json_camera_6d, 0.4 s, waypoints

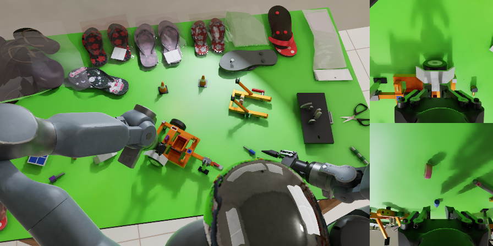R 261 110 1259, -70 -23 67, -59 72 -36, 28. L -86 84 1205, 13 23 97, -87 -44 22, 16. Camera 1206, 0 -44 -90
{"right": {"position": [0.261, 0.110, 1.259], "rotation": [0.406, 0.649, 0.644, -0.586, 0.725, -0.361], "gripper": 0.028}, "left": {"position": [-0.086, 0.084, 1.205], "rotation": [-0.474, 0.869, -0.143, -0.871, -0.439, 0.218], "gripper": 0.016}}

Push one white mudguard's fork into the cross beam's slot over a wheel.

{"right": {"position": [0.261, 0.110, 1.259], "rotation": [0.405, 0.649, 0.644, -0.587, 0.725, -0.362], "gripper": 0.028}, "left": {"position": [-0.086, 0.089, 1.215], "rotation": [-0.468, 0.873, -0.139, -0.875, -0.436, 0.211], "gripper": 0.000}}
